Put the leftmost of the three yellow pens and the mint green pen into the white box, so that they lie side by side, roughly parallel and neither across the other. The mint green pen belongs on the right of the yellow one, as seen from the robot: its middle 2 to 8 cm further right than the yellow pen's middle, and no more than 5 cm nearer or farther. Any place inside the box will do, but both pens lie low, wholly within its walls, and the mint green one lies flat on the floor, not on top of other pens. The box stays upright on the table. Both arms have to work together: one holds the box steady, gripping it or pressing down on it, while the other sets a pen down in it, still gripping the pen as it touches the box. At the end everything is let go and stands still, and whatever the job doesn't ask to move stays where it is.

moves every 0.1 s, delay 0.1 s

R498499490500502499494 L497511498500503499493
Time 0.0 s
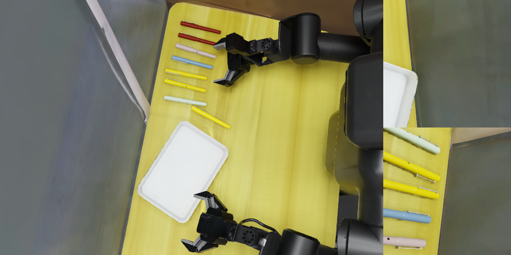C579 R514782355421562498498501600107e639734349 L495750242423561519526503596107e607739210

R497499480500503497494 L494521497500505497493
R493496467499505496465e486508492 L494532493499508495467
R491495464499507495468e480510489 L492533494500510494471e490488464
R492494469499504496477 L495528493499508495479e490489470
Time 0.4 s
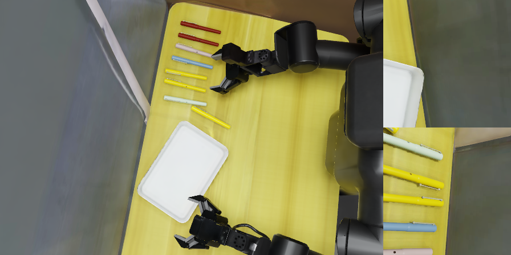C579 R513782345426568505507500600076e636736345 L493760242429565529538500593077e605737203

R492494472499504497463 L493523492499507496467
R494496476500505496468 L494522496500507496471
R494496475499504497477e483506492 L494520496499506496480
R494496481499503498494e486505500 L496516498500505497495
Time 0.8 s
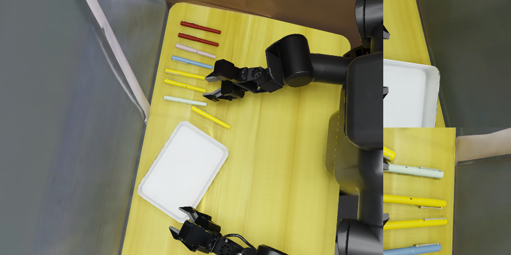C579 R511781335431571509514501599041e630738339 L491769239436569534546498589045e601733194

R496499490 L497510498500503499500
R497499490500501499494 L498509498500502499493
R498500491500502498494 L498509499500503499493
R498500490499501499495e492503507 L498509499500502499495
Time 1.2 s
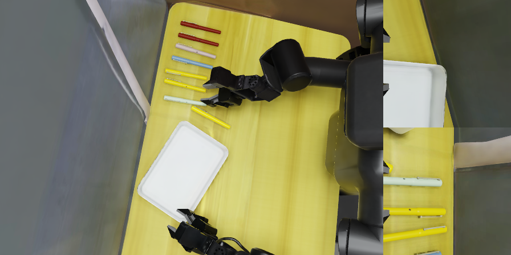C579 R510780331433573511516500599036e627740339 L490772239439569538550497587039e599732192

R497499493e493503510 L498507499500502499500
R498500495501500499500 L498506499
R498499494 L497506498499502499500
R498499493499501499500e493502506 L498507499
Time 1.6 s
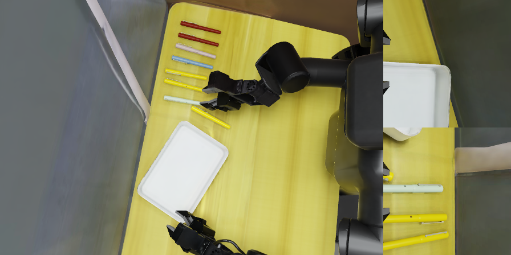C579 R510780328433574511516500599034e624740340 L489775238440570539552497586038e598731190

R499500495e494502512 L498504500
R498500499 L500502500
hold
hold
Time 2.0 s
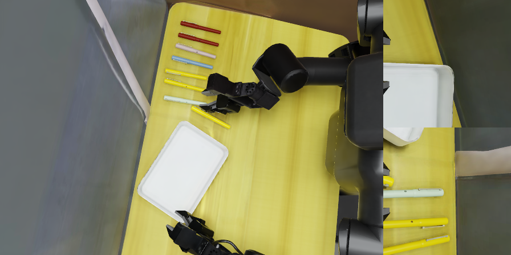C579 R510780327434574511517500598034e622741342 L489776238441571539552497585038e597731190

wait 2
R489505503 L493506505500501500494
R479510506 L487512510500502500494
R471515508501499500493 L483517514501502500487
R469517508500499500493e469505523 L483519515500502500489
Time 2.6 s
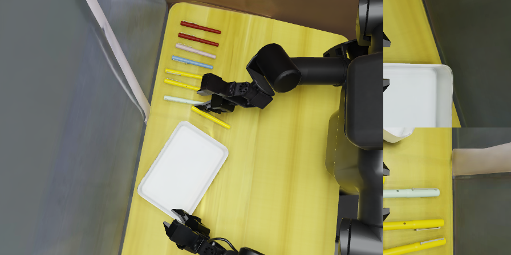C579 R503784328434575511516500599032e617742345 L484780240441570540554497584030e593733191

R473515508500499500495e472503526 L487517513500502500493
R478517509 L490517510
R482521503 L492520507
R489520502 L495517506
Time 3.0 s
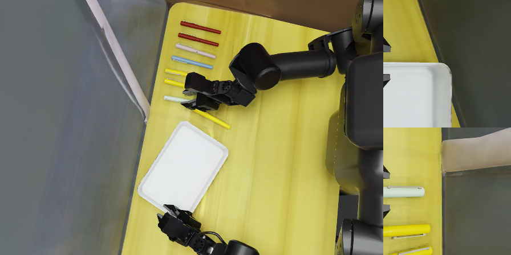C579 R494791331434574510516500599028e608743351 L480788244442571541555497583023e588734193

R494514502e491498518 L497512505
R498507501501500500472e493498521 L498506503501500500476
R499503503502500500472 L500503502501500500476
R500501498500500500483 L500500502500500500486
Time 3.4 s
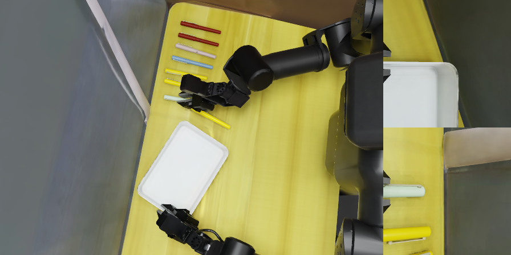C579 R492795331434574511516499599013e605743356 L479791245442570542555496583005e587735194

R500501499500500500488 L500501500499500499495
R501492499500500500488e496498513 L500501500500500499495
R501484499500500500488e495497516 L501501500500500500495
R500476501 L501501500
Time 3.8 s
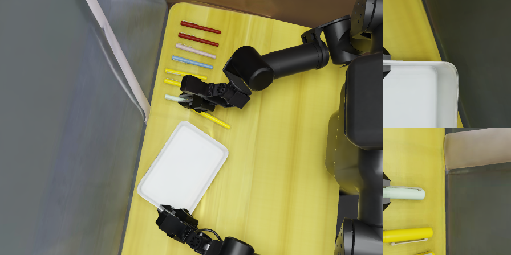C579 R493793331435575512517499599013e604742358 L479791245442570542555496583005e587735194

R501475499
R501478500
R501484499
R501491499e497498510
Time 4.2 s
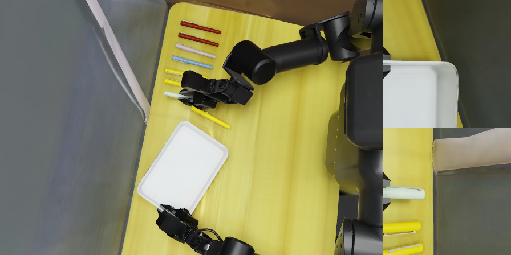C579 R493784331434574512516499599013e603742360 L479791245442570542555496583005e587735194

R501492499e497497512
R501491501
R501490499
R501492500
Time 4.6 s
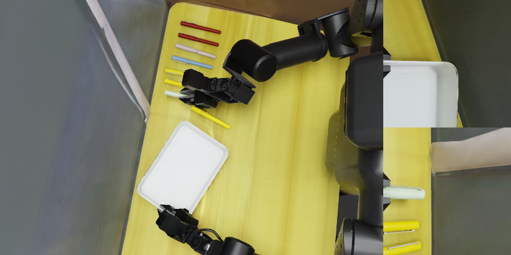C579 R494782331434574511516499599013e602741362 L479791245442570542555496583005e587735194

R500493500
R501492499e497498508
R501492499e497497510
R499494500
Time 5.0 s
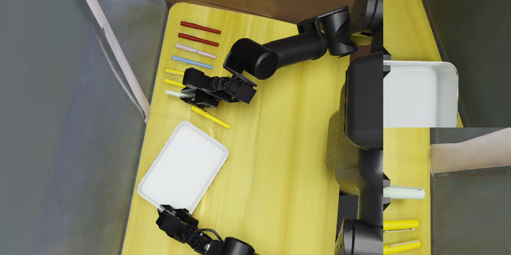C579 R494779331434575511517499599013e602741363 L479791245442570541555496583005e587735194

R499497499
hold
hold
R501494486500498500490
R502490472
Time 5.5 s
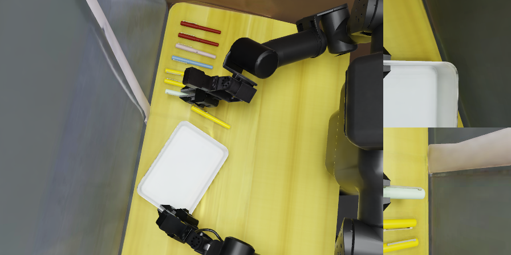C579 R495778330434575512516498599013e601741363 L479791245442570541555496583005e587735194

R502489462499496501490
R502490461499496501490e490502489
R502491463500496500490
R501495474499497500490
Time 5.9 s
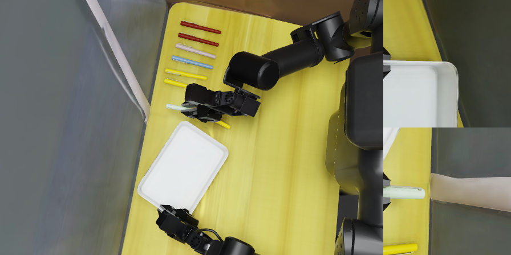C579 R496774315433574508511499599013e598742358 L479791245442570541555497583005e587735194

R502498474499497500490
R503500469500497500490e489500492
R503499461500495500490e486500490
R501499474500496500490
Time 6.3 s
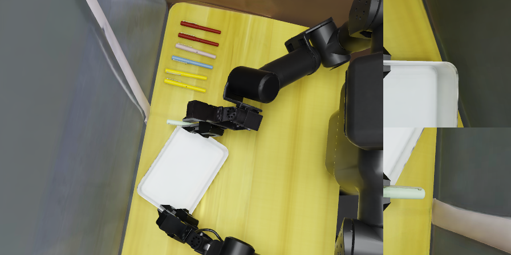C579 R497773303433574504506500600013e595743354 L479791245442570541555497583005e587735194

R501502475500497500490
R502506470501497500490
R504508461500496500490e487499488
R502505475e488498497
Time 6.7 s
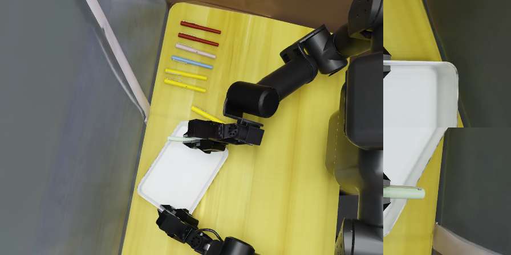C579 R498775291433574501502500600013e592743350 L479791245442570541555497583005e587735194

R501516487500498500490
R500530492500498500490
R503539492
R503524496e493498506
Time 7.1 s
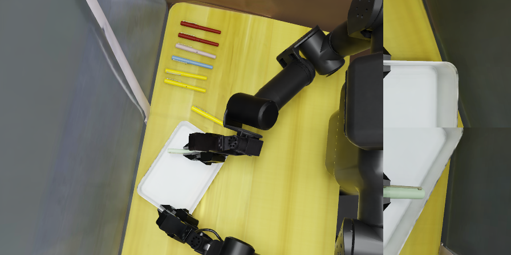C579 R497784286432573499500501600013e589742350 L479791245442570541555497583005e587735194

R503523498e492498507
R498527501
R501526501
R501517501
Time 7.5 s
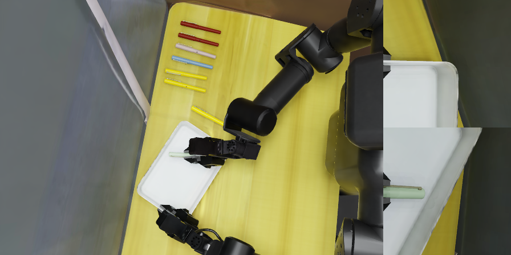C579 R498793286433574499499500600013e588742352 L479791245442570541555497583005e587735194

R501508500
R501504500e492498506
R502503500e491497508
R501503501
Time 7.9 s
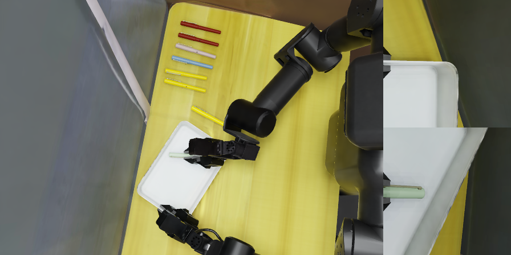C579 R498794286432574499500501600013e587742352 L479791245442570541555497583005e587735194

R501503501501499499515
R501503501501499499515
R502495502501500499512
R501487501
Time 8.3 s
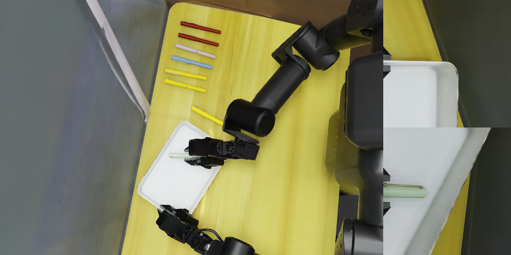C579 R498795286433575500499499600025e585741354 L479791245442570541555497583005e587735194

R500473502500500501506e492496511
R501465505500500501506e492496513
R500464506500499501507
R502470506
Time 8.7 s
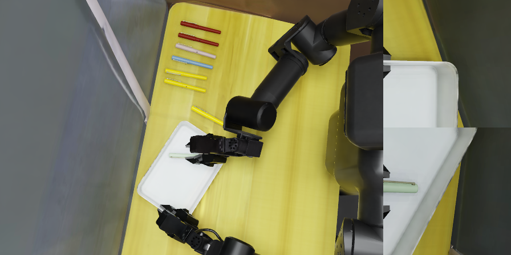C579 R499783287434575500499499600031e583740357 L479791245442570541555497583005e587735194

R500483505
R499494502
hold
hold
